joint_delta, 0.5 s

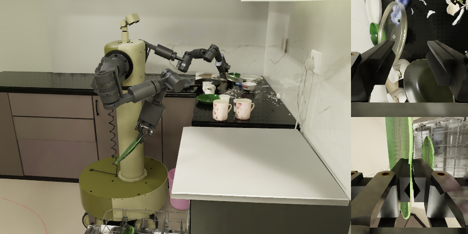R joints -28 17 37 -114 106 118 -39, 176 -478 837, -39 6 -92, 91 -9 -39, 3. L joints -157 -89 155 -64 -10 122 -18, 606 454 955, 28 72 -64, -18 -62 -77, 40. Camera 480 -1775 1431, -10 93 -34, 99 11 0

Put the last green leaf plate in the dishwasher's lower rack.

R296448399496287242342497 L561501469505598487543501
